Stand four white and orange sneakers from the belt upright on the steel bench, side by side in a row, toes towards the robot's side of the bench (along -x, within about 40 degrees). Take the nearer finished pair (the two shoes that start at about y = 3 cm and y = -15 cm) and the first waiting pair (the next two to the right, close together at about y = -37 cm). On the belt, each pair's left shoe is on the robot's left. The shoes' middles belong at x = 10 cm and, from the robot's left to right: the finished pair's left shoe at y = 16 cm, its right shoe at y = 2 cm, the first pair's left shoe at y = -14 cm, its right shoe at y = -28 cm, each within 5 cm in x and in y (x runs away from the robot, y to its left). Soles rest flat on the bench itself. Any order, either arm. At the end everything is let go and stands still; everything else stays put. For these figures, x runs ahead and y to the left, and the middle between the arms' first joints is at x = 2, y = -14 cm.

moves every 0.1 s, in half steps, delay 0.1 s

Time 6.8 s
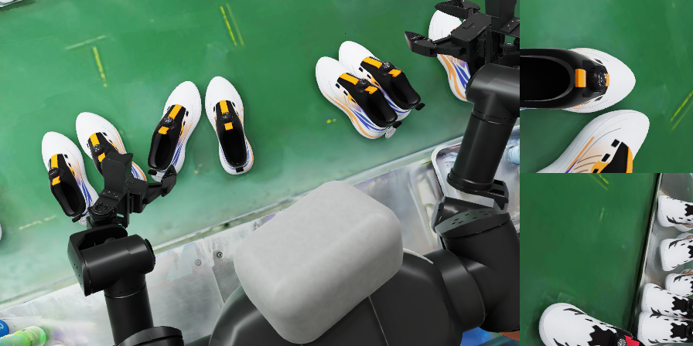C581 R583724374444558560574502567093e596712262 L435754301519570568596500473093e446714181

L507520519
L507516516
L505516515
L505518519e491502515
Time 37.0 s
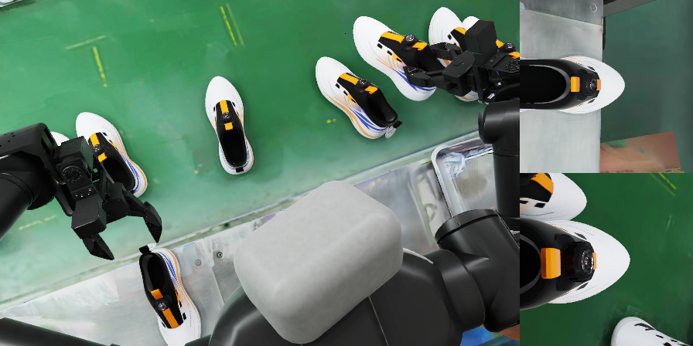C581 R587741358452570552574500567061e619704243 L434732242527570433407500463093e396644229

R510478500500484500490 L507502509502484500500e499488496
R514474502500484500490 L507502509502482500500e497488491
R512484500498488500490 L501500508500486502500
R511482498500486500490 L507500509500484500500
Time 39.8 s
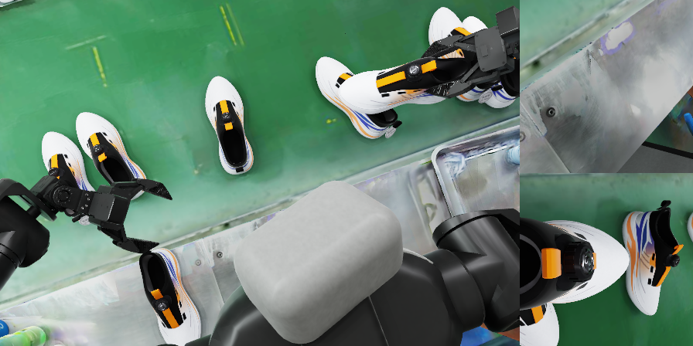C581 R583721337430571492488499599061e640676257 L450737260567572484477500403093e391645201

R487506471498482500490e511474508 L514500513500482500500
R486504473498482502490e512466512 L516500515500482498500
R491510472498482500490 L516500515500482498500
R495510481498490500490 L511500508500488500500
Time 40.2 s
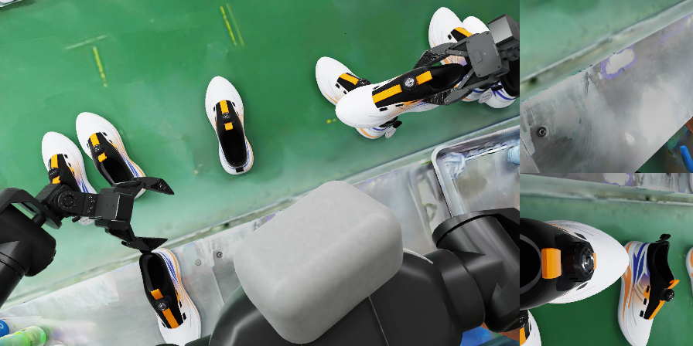C581 R580721331431570482474499597061e642672259 L452738263569572493490500400093e391646197

R491506480498490500490 L511500508500488500500e501510480
R488504476498484500490e508468514 L512502514500484500500
R485504471498480502490e509460518 L514500515500482500500
R491510472498482500490 L516500513500482500500
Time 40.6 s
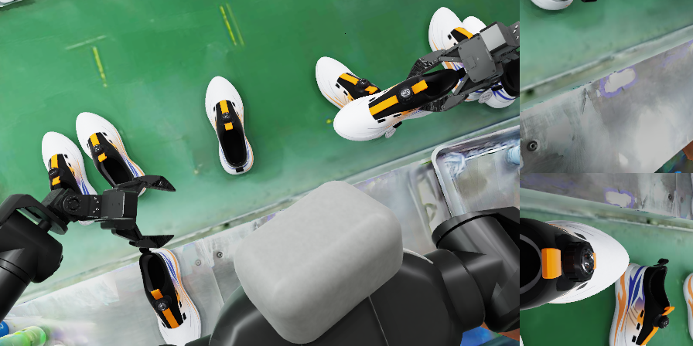C581 R578722328433570476465499594061e642669261 L454739265569573500500500400093e392647194

R494512479498490500490 L512498510502488500500
R491506480498488500490 L510498510502488500500
R486504475498484500490e503468517 L512500514500484500500
R484506473498484500490e505464519 L514498515500484500500
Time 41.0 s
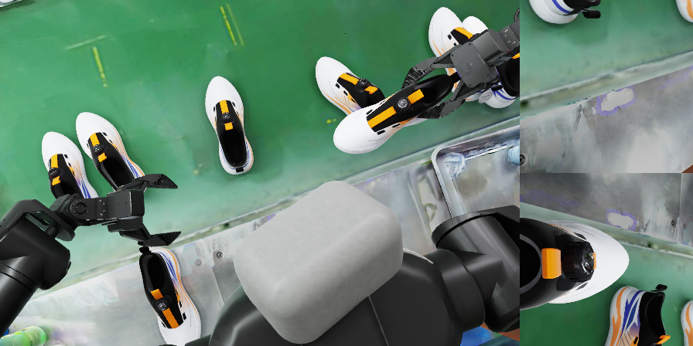C581 R576723322437570467454500589061e643665263 L457740268568573508512500401093e392648191

R489510470498484500490 L514500515500484500500
R490508474498486500490 L510498512500486500500
R490506478498486500490 L510500510500488500500
R486504475500484502490e498466524 L514500515502484500500
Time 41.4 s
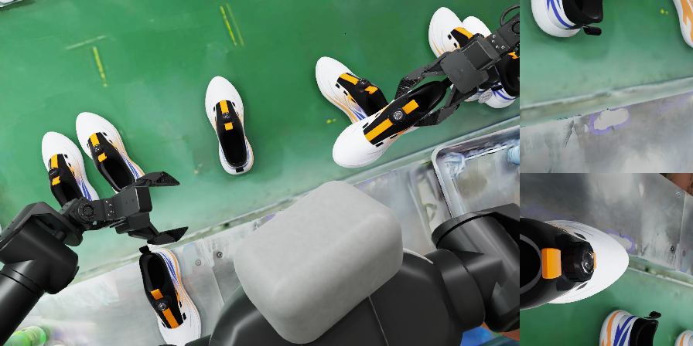C581 R574724318441571460444500583061e643660267 L459740271566573516523500403093e392649189

R486506473498484502490e498460526 L514500513500484500500
R491510472496484497490 L515500509498484500500
R492510478498488500490 L513502508500488500500
R488506478500486502490 L515500509500488500500
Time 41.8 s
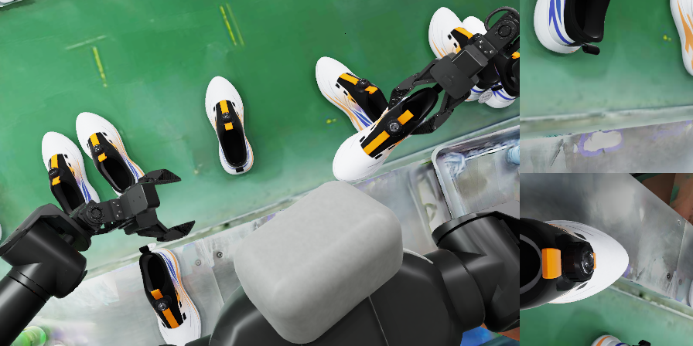C581 R571725313447570453435501576061e642655272 L461741274563574524535500406093e392649189

R486506475500484500490e495518505 L512502510500484500500
R482506473500484502490e493524503 L514502511500484500500
R482504475500484502490 L515502509498484500500
R484506477498486502490 L513502506498488500500
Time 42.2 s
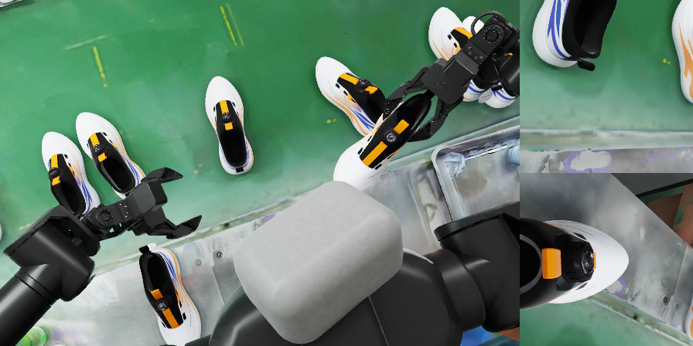C581 R569726308453571448426501568061e641658273 L463742277560574531546500411093e392649190

R483504479500486502490 L513502508500488500500
R484506477500486502490e492512509 L514502511500486500500
R482506473498484502490e492508511 L517502509500486500500
R484508473498482500490 L514502511500486500500
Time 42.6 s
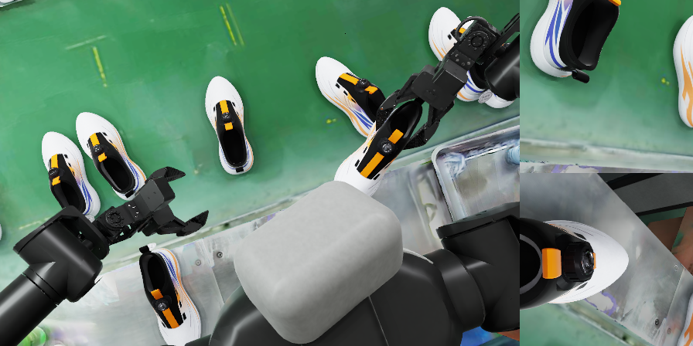C581 R567727304457571443420500561061e640662273 L465742279557574537554500416093e392648191

R484506477500486502490 L513502508498488500500
R484506477500486502490 L513502508498488500500
R486506473498484502490 L514502511500486500500e500506512
R480506472498484502490e489506514 L515502509500484500500e500508514
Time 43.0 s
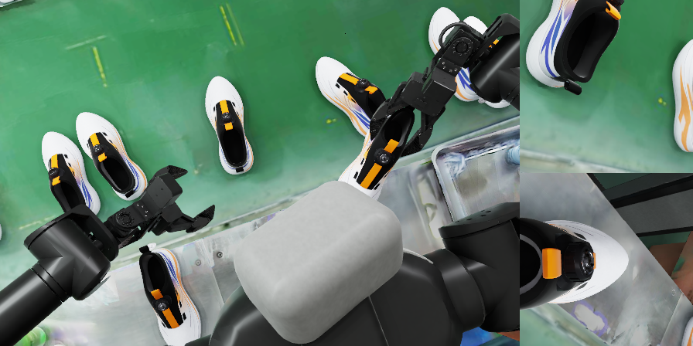C581 R564728299466571438413501550061e638666275 L467743282551574543564500423093e391648195

R482508473500484502490e491500517 L517502509500484500500
R488506478500486500490 L515502509498488500500
R486508477498484500490 L515500507498488500500
R484508475498484502490 L514500513500486500500
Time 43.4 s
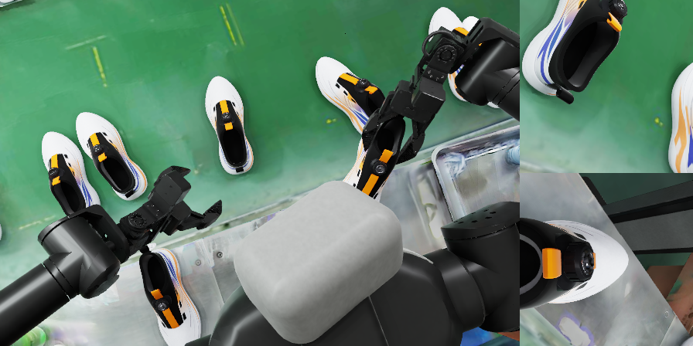C581 R562730294473571435408501540061e636668277 L469744284546575548573500432093e391649199

R480508472498484502490e489504516 L516500511500486500500
R485508471500482502490e488498520 L516502511500486500500
R488506478500484500490 L515500507500488498500
R488508478498486500490 L515502507500488498500
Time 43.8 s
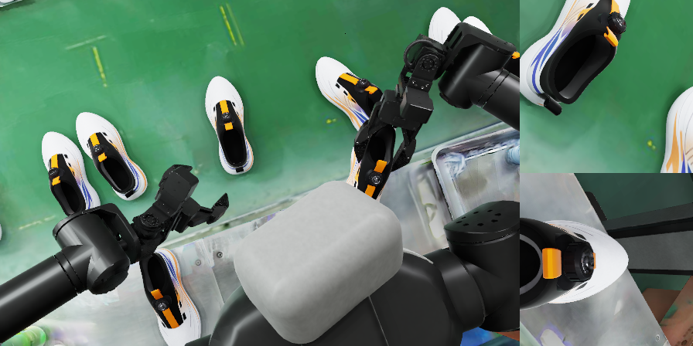C581 R559731289481571432404501528061e633670280 L471745287539575554580500441093e391649205

R484510473498484502490 L514502511498486500500
R483510471498482502490e484502520 L519502509498486500500
R482510473498482502490e484498524 L516500513500484500500e504518525
R489506480498486500490 L515502507500488498500e503518517
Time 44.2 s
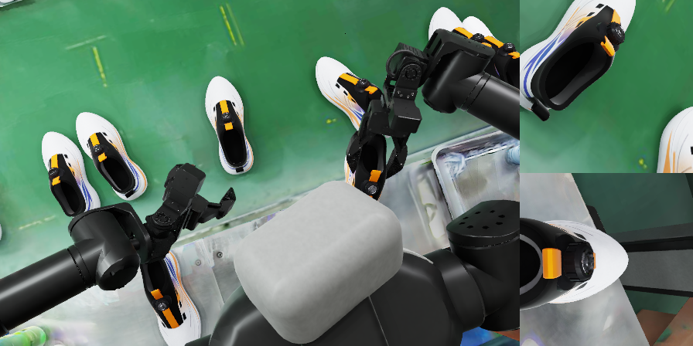C581 R557733284489570430401501517061e630673282 L473745289532575557587500450093e392650211

R488508478500486500490 L517500507500488498500
R484510473500484500490 L515502509498484500500
R483512471498482502490e478506521 L519502509498484500500
R484512473498482502490e477500524 L518500511500486498500
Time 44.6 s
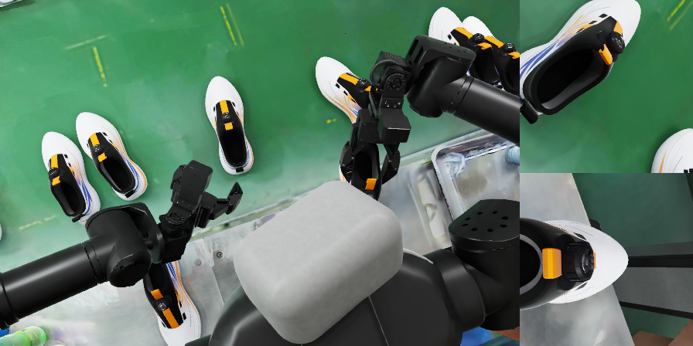C581 R555735281496571430400501507061e627675284 L474746291527575560591500460093e393653215

R489508480498486500490 L513502508500490498500
R489510480498486500490 L511504508500488500500
R488512476498482500490 L510502510500484500500
R485514471498482502490e474504524 L516502511498484498500
